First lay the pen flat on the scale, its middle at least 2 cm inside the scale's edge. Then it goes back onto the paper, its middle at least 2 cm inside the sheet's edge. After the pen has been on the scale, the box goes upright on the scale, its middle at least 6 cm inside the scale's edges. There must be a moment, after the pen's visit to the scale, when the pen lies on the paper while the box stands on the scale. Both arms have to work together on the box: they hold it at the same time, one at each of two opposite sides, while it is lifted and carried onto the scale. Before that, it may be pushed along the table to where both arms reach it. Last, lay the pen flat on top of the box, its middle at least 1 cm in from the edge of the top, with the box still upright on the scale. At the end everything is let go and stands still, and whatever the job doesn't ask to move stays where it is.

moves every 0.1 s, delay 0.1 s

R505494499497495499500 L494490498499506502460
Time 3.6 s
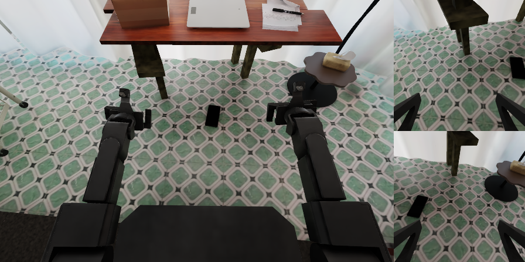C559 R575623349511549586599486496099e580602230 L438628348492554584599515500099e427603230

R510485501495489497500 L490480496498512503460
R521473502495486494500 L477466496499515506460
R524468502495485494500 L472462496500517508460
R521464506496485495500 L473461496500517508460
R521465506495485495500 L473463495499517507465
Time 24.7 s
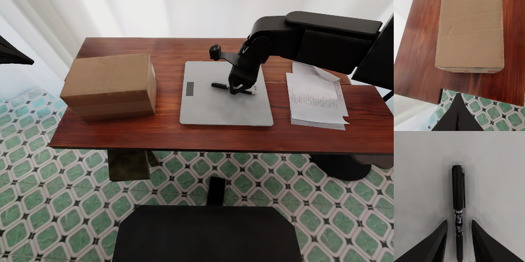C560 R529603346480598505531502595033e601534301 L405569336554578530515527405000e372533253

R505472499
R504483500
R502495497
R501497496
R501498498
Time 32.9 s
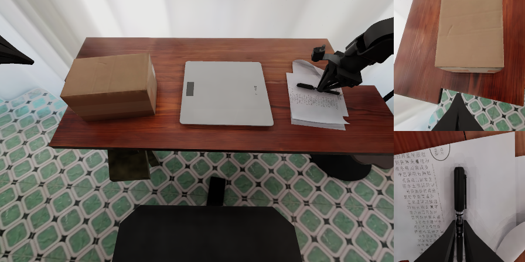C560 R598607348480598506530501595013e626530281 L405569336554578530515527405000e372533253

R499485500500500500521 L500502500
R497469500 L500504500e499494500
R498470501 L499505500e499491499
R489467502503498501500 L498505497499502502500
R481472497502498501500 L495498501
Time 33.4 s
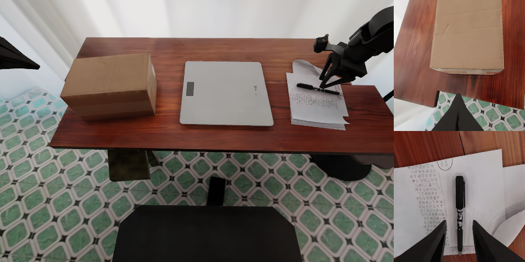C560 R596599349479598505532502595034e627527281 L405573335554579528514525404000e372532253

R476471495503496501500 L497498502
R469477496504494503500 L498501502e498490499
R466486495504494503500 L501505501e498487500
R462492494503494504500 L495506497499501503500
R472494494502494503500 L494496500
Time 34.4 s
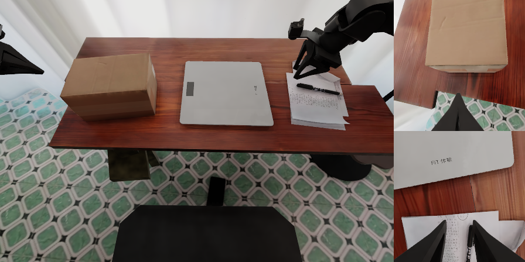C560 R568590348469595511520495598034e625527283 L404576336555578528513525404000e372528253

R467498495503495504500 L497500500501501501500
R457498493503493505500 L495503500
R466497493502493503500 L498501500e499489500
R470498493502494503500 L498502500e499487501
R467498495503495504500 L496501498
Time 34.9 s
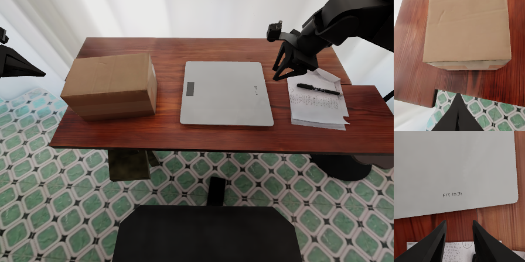C560 R555590348464593513515492599034e621531287 L404579336555579527512525404000e372526254

R457498493504493504500 L495500500
R467498492502493503500 L497499500
R469497492502494503500 L496502500
R468498495503495504500 L497503500
R458498492503493505500 L496505499500501501500e500492502
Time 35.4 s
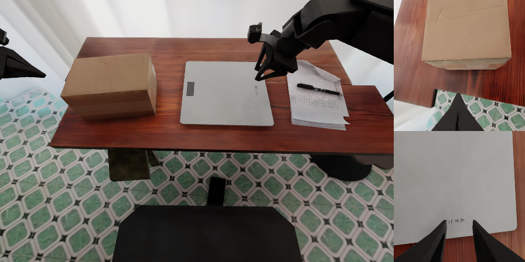C560 R541590348459590515509488599034e616534290 L404579336556578529512527404000e372525254

R468498491502494503500 L497504499e500491502
R471497492502494503500e489511506 L494502499
R468497494503495504500e486513507 L494498501
R458498493503494505500 L494501501
R469499492502494503500 L494501500
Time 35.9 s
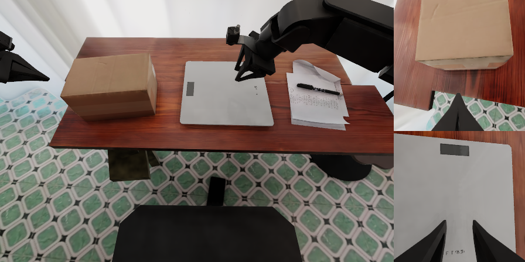C560 R525590346452587515503484599034e610539294 L404582336556578527510526404000e372524255

R471496493502494503500 L495503499
R469497495503495503500 L495504499
R459498494504494504500 L494506499e500494502
R470499494502495504500 L495505498e500493502
R474499494501496503500 L493503498499500502500
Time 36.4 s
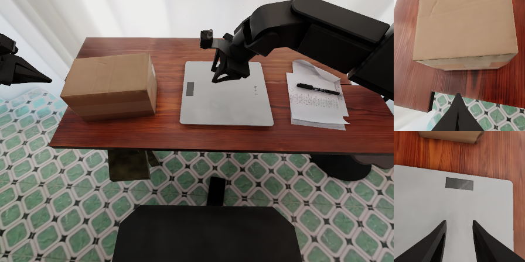C560 R509589344446583515495479598034e600542299 L404586335556579526509525404000e372523255

R471498497503496503500 L493498503
R463498496503495504500 L492501502
R460499494501495504500 L494503501
R470500498e477510506 L495504501
R478501500e481509504 L495504500
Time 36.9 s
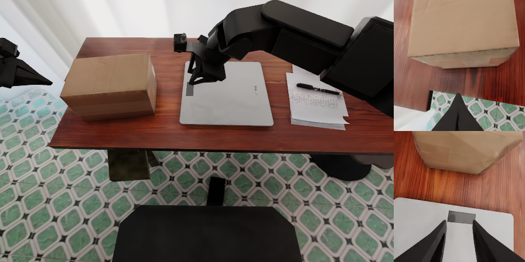C560 R494588343441580515490475596034e591545303 L403586336556578527509527404000e372523256

R481500499500500501500 L496503500
R490501500 L497503500
R492500500 L497504500
R493501501 L497504500500501501500
R490501500 L497505499
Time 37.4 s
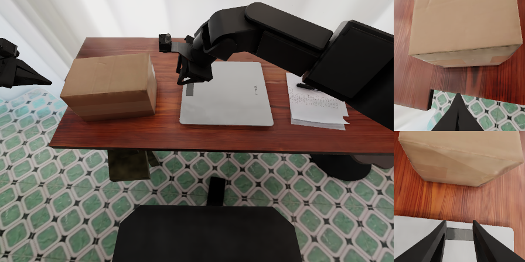C560 R487588343440579515490475596034e585547304 L402586336556578527509527404000e372523256

R491501499 L498504499
R493501500 L499503500
R494501500 L499503499
R493501500 L498504499
R495500500 L498504499e501495503
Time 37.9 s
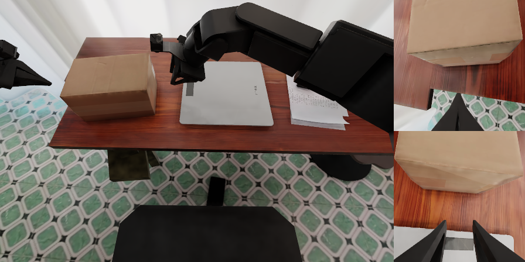C560 R483588343440579515490475596034e582548305 L402586337556578528509528404000e372522256

R498500500 L498504499e501495502
L498499500
L500492505
L500494504
L500496503
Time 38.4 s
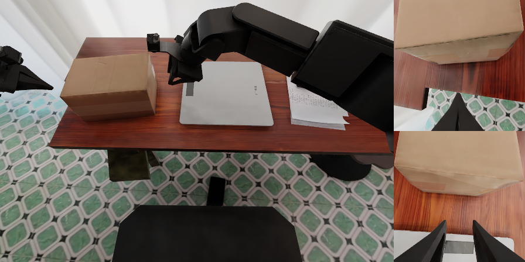C560 R482588343440579515490475596034e581548306 L401589336555579526508526404000e372522257

hold
hold
hold
L500502499
hold
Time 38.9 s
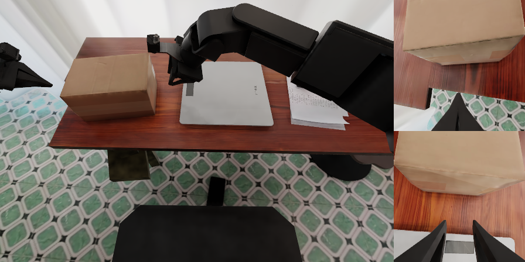C560 R482588342440579514490475596034e581548306 L401588336555579527508527404000e372522257

hold
hold
hold
R490500500500500500467 L511500501
R480500500500500500467 L522500503
R473500499500499500481 L528501504
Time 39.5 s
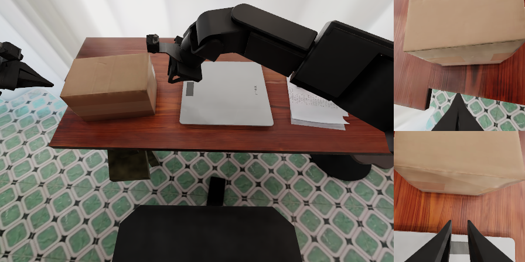C560 R480589343441579514491476597000e579548306 L403588337554580528511527404000e373522257

R473499499 L531501504
R481498502 L531503504
R484497503 L528504502
R488496503 L522504501
R489497502 L519503500
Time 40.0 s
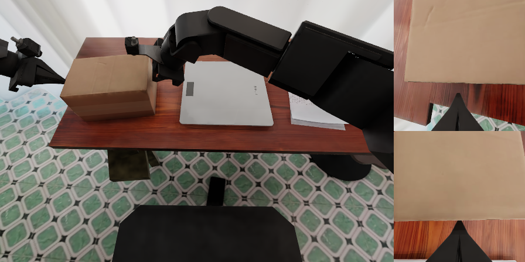C560 R470589342440579513490476597000e571548308 L413587339554579528510527404000e373523259

R493497502 L515504499
R493497501 L513504499
R495496500 L511504499
R495496500 L511503499
R495496499 L511503499
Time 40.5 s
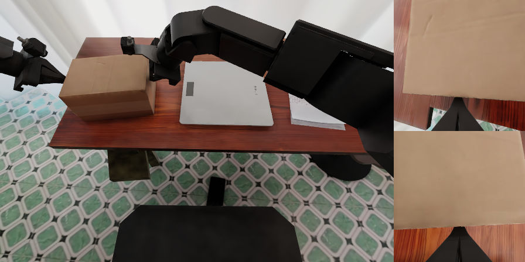C560 R469590343441580514491476597000e569548308 L414587339553580529510527404000e373523259

R495495499 L510502499
R495496499 L510502499
R495495499 L510502499
R495494499 L510501499
R496493499 L510499499
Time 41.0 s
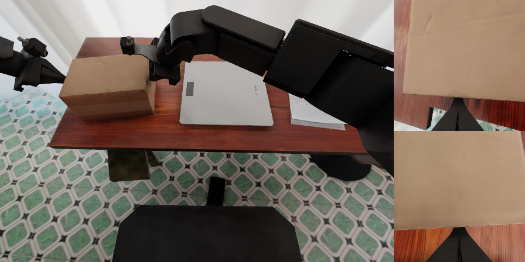C560 R469590343442580514491476597000e569547308 L414587339553580529510528404000e373523259

R495487498 L509494499
R495481498 L508489499
R494475497500498503500 L507482501
R493470496501498503500 L505476503
R493476496501498504500 L504477505503500498500
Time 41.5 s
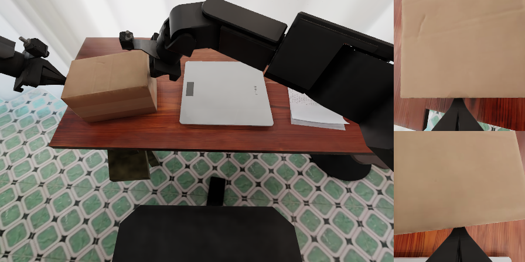C560 R470586344445582515491476597000e569545309 L416586337553581525509524403000e374523259

R492483493501497504500 L503483506503500498500
R492489491500497504500 L503488503
R492490491500497504500 L503489503
R492490491500497504500 L503489504
R492490491500497503500 L503489504
R492490491500497503500 L503489504
R492490490500497504500 L503489504
R492489491500497504500 L502489504
R492490491500497504500 L502490503
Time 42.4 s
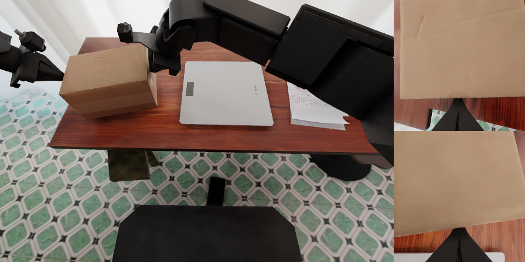C560 R470584345445582516492475597000e569544309 L416584338554580526510525404000e373522259

R492490490500497504500 L502490503
R492489490500497504500 L502491503
R492490490500497504500 L502491503
R492490490500497504500 L502491503
R492489490500497504500 L502491503
R492489490500497504500 L502491503
R492490490500497504500 L502491503
R492490490500497504500 L502491503
R492489490500497504500 L502491503
R494482490500497504500 L505482503
R497475490500497504500 L507474503
R510473492501497504500 L520472506503502499500
R521474493501498504500 L532477507503503499500
R520481493501498504500 L531486504502504499500
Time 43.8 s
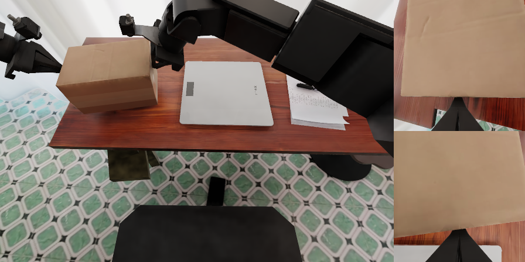C560 R475579345444581516493476597000e574542309 L421576339554579527511526404000e374521260

R523488495501499503500 L534493504501504500500
R526490494501499503500 L537495505500503500500
R526491493501499503500 L537495504501504500500
R528494493500499503500 L539495504501505499500
R528494491500499504500 L539495504501504499500
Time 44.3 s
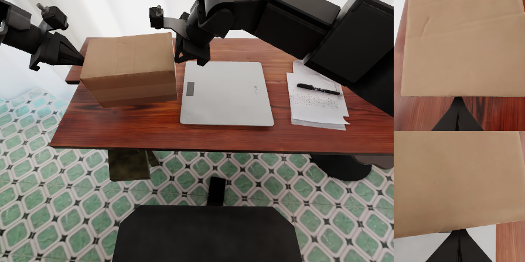C560 R490577346445581519495474597000e587542306 L436575341555580526508525404000e377521266

R525495491500499504500e526509487 L536495505501504500500
R527497491499499503500 L538495504501505500500
R527496492499499503500 L539496505501504500500
R525495492500499503500 L536495504501504499500
R526495493500500503500 L538496503501504499500e513508519
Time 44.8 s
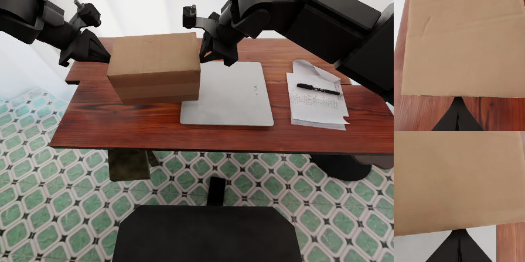C560 R507577347446581521498475597000e599542300 L452575344556579524504526403000e382523274

R527496491500499503500 L538496504501503500500e514508520
R525496492500499503500 L537496504501504498500
R527496493500500503500 L539500502500504499500
R527496492500499504500 L539500504500503499500
R525496492500499503500 L537501501500504499500
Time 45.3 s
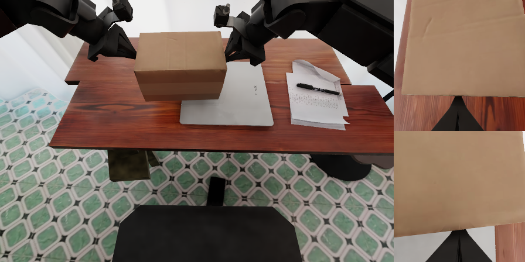C560 R522578347445581521500475597000e610541293 L467574347556579524502527404000e388525283

R526496493 L538501501500504499500
R526495493500499503500 L538502502499503500500
R523496494500500503500e517504484 L535502501499504500500
R525498495500500503500e516505483 L537504501500504500500
R521500495500499504500 L534503504
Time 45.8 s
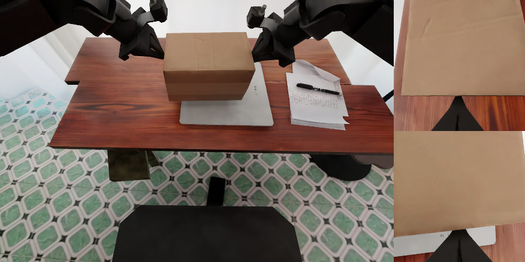C560 R537579346446581522502475597000e619540286 L482575348557580521499526404000e397528291

R522500498 L534503503e521511517
R516504498 L528507501e518512513
R510506498 L521509501
R505507496 L516510500
R504504496 L515508501
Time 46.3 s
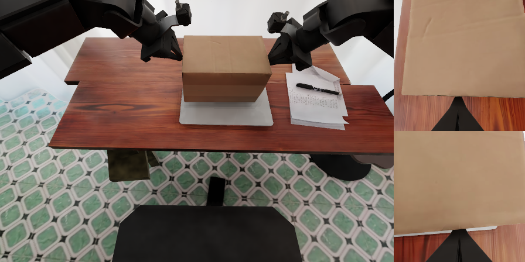C560 R547582347446581523503475597000e623541282 L492578349556580521498527404000e403531296

R502501497 L513506501
R499502496 L510507500
R497504496 L507509499
R496505495 L506510498
R496505495 L506511499
